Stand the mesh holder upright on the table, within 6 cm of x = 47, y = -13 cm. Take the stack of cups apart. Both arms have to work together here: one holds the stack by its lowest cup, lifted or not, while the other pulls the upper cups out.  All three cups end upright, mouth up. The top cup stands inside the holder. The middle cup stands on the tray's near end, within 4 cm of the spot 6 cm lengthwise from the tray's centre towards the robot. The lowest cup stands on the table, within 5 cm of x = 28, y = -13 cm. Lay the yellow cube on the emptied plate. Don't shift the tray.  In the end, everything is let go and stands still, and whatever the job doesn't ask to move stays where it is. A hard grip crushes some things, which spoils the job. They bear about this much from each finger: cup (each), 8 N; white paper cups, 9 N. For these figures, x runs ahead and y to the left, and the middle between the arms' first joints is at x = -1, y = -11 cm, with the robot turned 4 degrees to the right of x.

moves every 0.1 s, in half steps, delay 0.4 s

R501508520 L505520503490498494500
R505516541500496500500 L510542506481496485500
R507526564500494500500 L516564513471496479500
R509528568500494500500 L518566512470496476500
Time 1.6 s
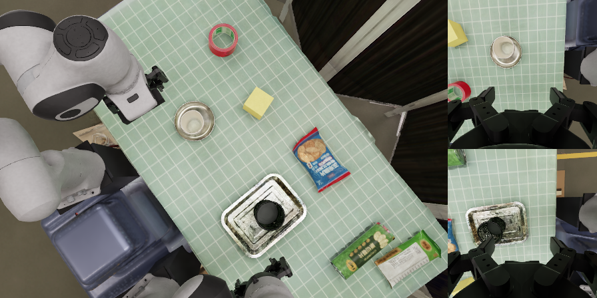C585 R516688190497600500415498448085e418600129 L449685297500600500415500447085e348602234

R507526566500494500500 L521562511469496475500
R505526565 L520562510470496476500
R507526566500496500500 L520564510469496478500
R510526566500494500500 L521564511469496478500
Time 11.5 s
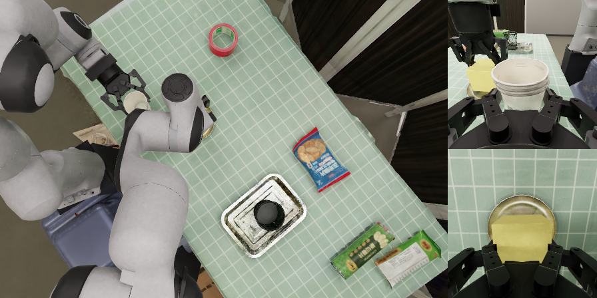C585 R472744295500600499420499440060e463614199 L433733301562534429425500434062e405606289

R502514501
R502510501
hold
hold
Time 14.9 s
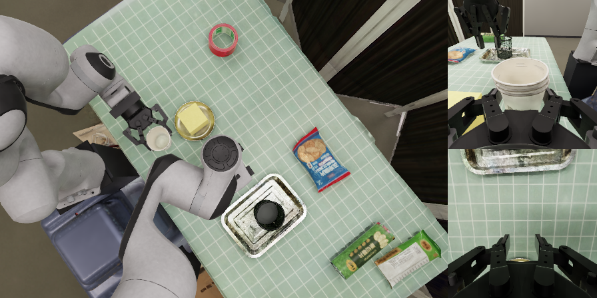C585 R497728257500600500419500441040e457597169 L451733273562534429424500435062e401600276

R535496439 L540506442
R535498439 L538506444
R535498439 L536506445
R536498440 L537506443
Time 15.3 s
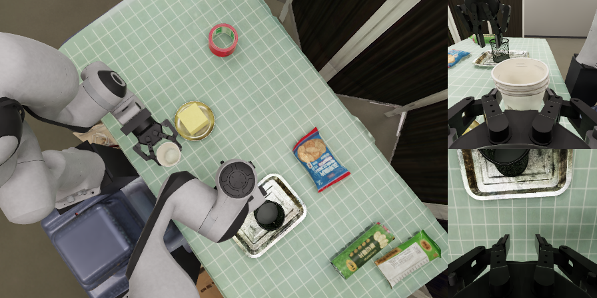C585 R505727244500600500419500441040e455595163 L459734261562534429424500435062e402599272

R535496439 L537506443
R533498441 L534516448
R529498447 L529524459
R520498465 L519524474
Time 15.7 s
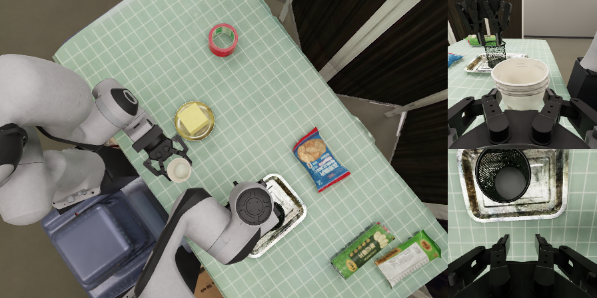C585 R513727232500600500419500441040e454594158 L467734249562534429424500435062e405599267

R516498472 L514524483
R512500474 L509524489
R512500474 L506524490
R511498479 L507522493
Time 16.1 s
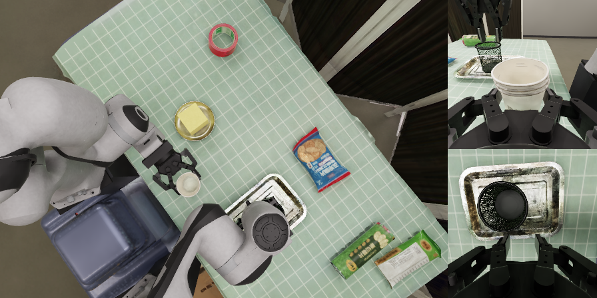C585 R519726221500600500419500442040e453594154 L473737240561534429424500435062e410600264

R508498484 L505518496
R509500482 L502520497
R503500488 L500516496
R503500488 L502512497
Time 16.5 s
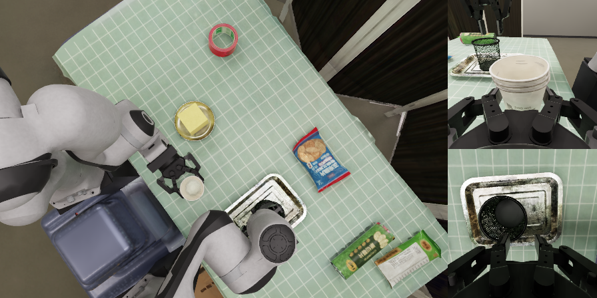C585 R522726217500600500419500441040e453593153 L475741237562534429424500434062e416603264

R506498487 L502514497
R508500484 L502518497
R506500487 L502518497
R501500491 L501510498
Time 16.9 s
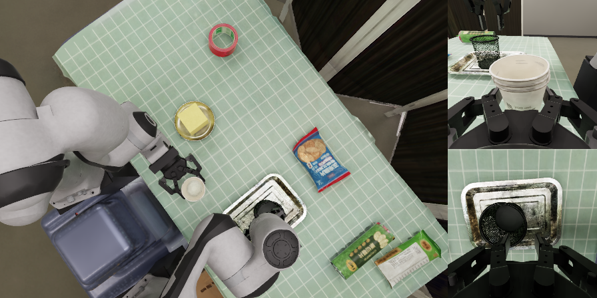C585 R523726215500600500419500441040e453593152 L475743237562534429425500434062e420605264

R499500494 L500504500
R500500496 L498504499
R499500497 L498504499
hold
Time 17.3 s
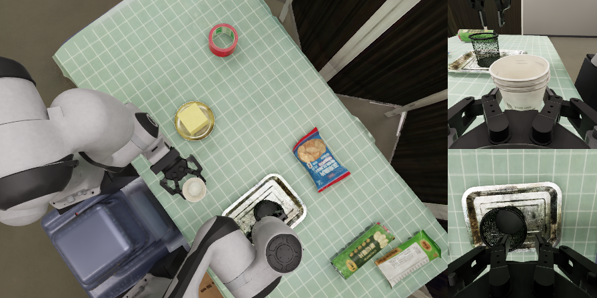C585 R525726213500600500419500441040e452593152 L476745236562534429425500434062e422606264

hold
hold
hold
hold
R499516497 L500498500
